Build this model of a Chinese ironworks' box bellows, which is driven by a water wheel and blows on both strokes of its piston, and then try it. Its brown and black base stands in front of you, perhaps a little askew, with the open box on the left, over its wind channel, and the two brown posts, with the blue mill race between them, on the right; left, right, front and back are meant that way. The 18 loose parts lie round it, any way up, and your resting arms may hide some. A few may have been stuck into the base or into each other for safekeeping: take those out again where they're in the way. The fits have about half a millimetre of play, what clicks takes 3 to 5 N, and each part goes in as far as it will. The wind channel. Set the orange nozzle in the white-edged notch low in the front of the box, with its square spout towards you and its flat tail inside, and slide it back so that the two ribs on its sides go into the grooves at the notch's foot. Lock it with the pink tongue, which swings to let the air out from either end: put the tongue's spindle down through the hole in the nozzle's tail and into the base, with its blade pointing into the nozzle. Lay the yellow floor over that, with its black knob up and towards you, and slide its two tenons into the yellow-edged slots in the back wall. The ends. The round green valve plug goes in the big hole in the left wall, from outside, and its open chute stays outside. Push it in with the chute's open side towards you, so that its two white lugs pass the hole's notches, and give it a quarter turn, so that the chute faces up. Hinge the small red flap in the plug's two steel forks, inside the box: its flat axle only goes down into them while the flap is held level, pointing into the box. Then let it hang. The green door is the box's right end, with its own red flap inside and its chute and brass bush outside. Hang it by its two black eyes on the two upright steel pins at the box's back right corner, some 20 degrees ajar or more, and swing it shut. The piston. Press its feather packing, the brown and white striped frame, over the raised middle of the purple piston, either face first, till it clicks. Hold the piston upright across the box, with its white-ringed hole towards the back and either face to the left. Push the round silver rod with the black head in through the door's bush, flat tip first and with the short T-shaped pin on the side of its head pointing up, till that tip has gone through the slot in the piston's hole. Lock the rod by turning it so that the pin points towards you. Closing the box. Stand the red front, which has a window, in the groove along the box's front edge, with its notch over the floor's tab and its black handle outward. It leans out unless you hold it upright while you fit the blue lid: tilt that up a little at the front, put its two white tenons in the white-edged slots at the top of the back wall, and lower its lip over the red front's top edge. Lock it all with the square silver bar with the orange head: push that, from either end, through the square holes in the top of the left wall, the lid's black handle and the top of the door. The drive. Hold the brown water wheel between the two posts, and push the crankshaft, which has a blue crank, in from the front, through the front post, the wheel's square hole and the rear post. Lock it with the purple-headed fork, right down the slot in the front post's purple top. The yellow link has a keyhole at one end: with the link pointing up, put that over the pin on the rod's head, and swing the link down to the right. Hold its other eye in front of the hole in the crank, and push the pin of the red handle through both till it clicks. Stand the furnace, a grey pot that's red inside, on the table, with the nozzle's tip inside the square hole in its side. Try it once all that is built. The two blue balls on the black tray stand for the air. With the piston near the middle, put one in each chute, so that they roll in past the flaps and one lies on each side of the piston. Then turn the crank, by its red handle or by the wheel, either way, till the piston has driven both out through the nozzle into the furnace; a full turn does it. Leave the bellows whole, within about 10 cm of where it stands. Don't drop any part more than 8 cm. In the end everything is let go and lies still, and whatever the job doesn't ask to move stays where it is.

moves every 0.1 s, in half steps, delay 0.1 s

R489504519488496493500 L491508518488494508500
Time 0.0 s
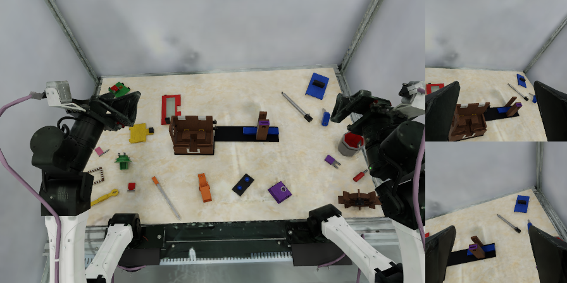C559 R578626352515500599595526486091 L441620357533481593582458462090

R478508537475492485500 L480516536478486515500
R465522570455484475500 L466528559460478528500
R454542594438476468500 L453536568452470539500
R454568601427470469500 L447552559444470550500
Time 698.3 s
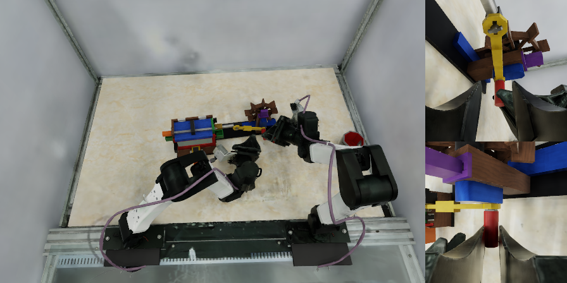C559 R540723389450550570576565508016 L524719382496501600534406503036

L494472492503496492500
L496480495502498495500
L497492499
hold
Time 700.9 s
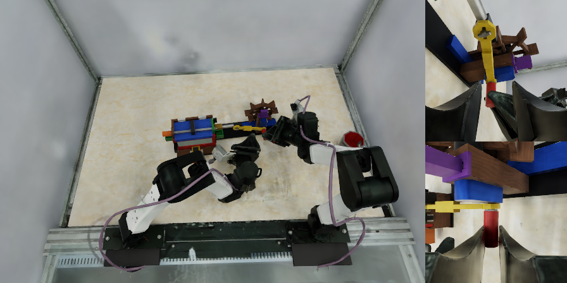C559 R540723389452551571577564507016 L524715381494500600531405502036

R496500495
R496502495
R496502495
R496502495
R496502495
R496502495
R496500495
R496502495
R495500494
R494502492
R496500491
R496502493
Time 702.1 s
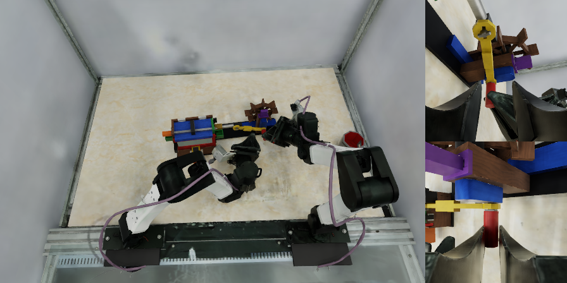C559 R540723389451550571576564507017 L524715381494500600531405502036

R496500493
R496502493
R496502493
R496502493
R495502494
R496500495
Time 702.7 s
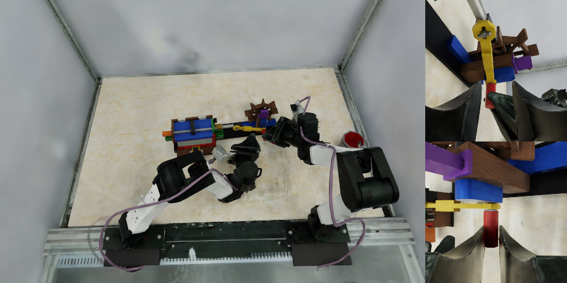C559 R540723388451550571576564507017 L524715381494500600531405502036

R496500497
R496500497
R496500497
R496500497
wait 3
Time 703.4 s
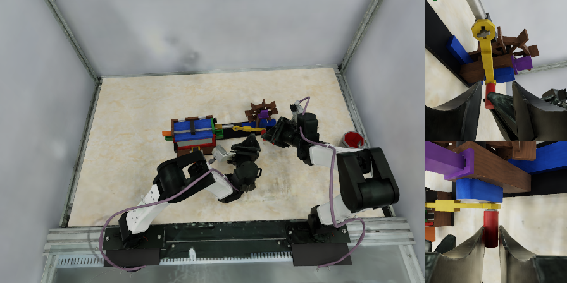C559 R539723388451550571576564507017 L524715381494500600531405502036

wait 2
R501502502 L500498478496506506500
R503502505 L502496454493514512500
R504500509 L502492437484532526500
R503502512 L510472429478546533500
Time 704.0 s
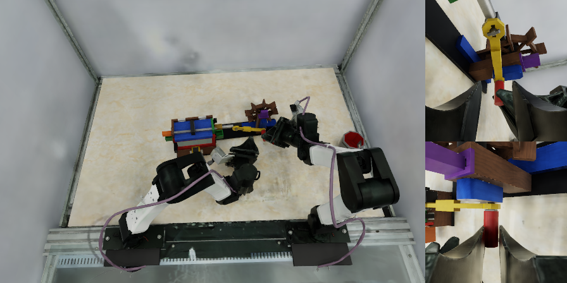C559 R539723388451550571576564507017 L522718376498504600539408504036

R503500512498500501520 L510466433473556540500
R503500510500500500520 L508478438471560545500
R505502511500500500518 L506504439467564556500
R516514510498506496500 L500524440466566563500
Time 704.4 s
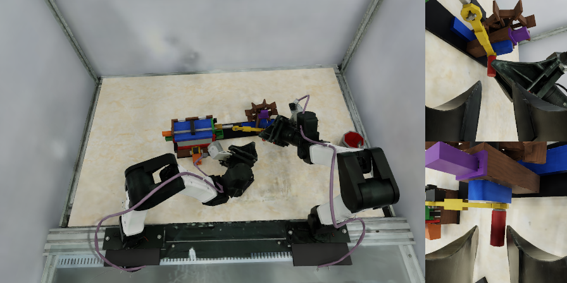C559 R537721388447548569574566511036 L522710367523516596553415502036

R521514507497508495500 L495530440466568568500
R524512504497510495500 L486530444466566568500
R530504492497508495500 L480530445466566568500
R535496481497508495500 L484520445467568565500
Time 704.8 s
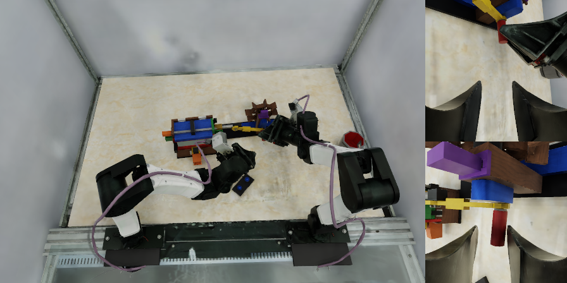C559 R537721388447548570574566511036 L521713360541541581575434495036

R547486464497508495500 L487506446467568561500
R551486450495506494500 L485498447468570558500
R561502443487512491540 L480500445468570558500
R571524441476518487540 L475502445468570558500
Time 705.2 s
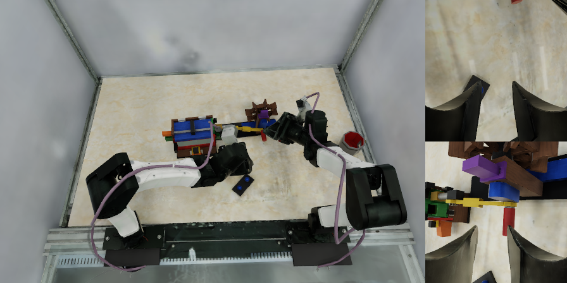C559 R542709385447541575573566515048 L520714354548565559587455479036

R580550450466528481540 L473508444466568559500
R586566458460538477515 L469520446465568561500
R603576470456554468510 L462536445465568564500
R624576480455570462500 L457538443465568564500
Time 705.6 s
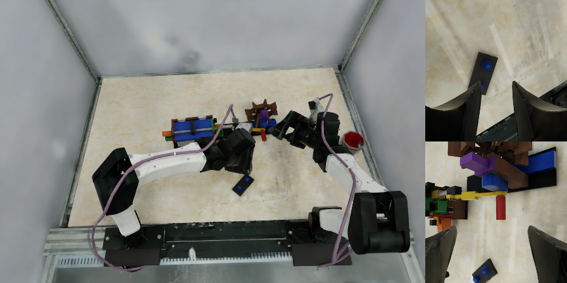C559 R552710380461551576578562499089 L518715348541586531585475454036

R645566487457584454500 L455538449467562556500
R658556487459592449500 L457538454470554548500
R670548479464596444500 L463534465478536533500
R675540470467598441500 L472530476486522520500
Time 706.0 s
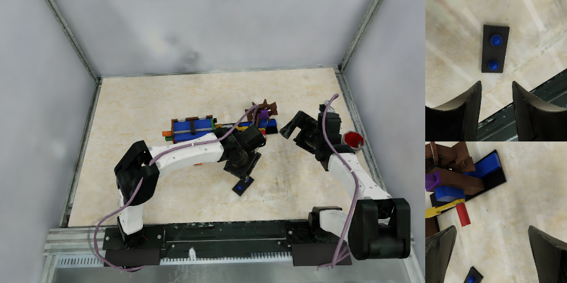C559 R566713381493563577582548469089 L514721343527595513578486438036

R677532458469598437500 L484520486491512509500
R678520451472598434500 L494516492495508503500
R670514448476594432500 L495518494495504503500
R660512444476588432500 L495520494
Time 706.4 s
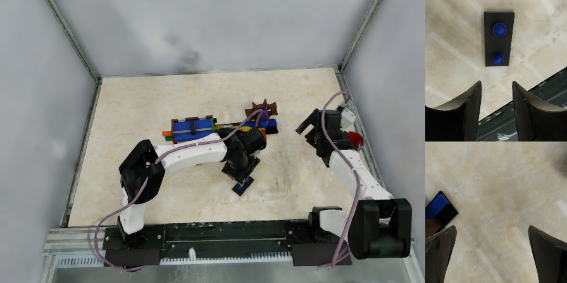C559 R586713380537564568571527435089 L512723341524597509575487435036

R644518445480576436500 L499516498
R634522450483566442500 L502514499
R618538460486550453500 L504510498
R605558469487538464500 L504508498
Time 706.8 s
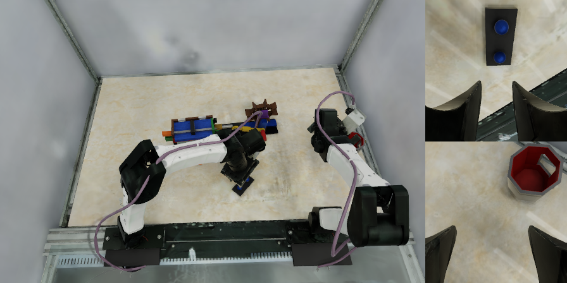C559 R600714378564555554557513419089 L512724341524597509575488435036

R590570469484528472500 L502508499
R573566476485520478500 L502508499
R557546479488516479500 L502508499
R546536475487514482500 L500506500
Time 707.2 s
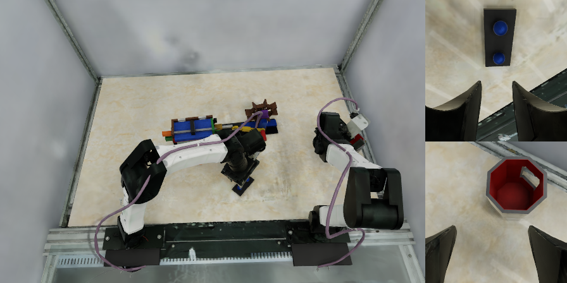C559 R608722379570552549552510415089 L512725341524597508575487435036

R537528471486514485500
R532528464482514486500
R531530458480514487500
R530532456479514488500
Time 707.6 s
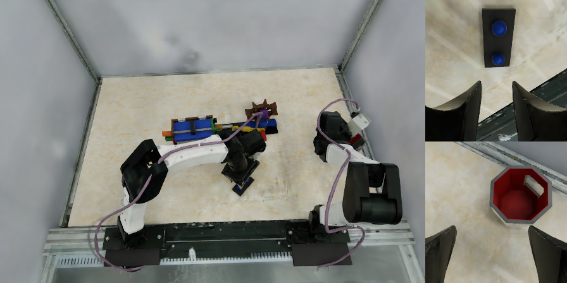C559 R609721381571549550552512415089 L512726341524597507575486435036

R529534455479514488500
R529534455479514488500
R527530456479514488500
R522516467486512489500
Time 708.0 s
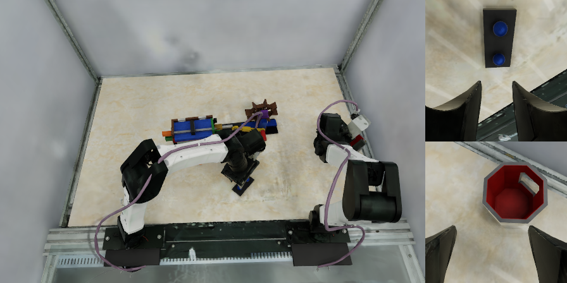C559 R610725378573551546550506414089 L512726341524597507575486435036

R516504479491510491500
R511500486495506494500
R505502488496504497500
R501504493
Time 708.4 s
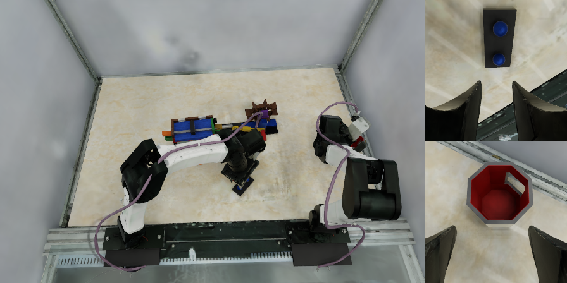C559 R613725376577549542547502412089 L512726341524597507575486435036

R498504496
hold
hold
hold
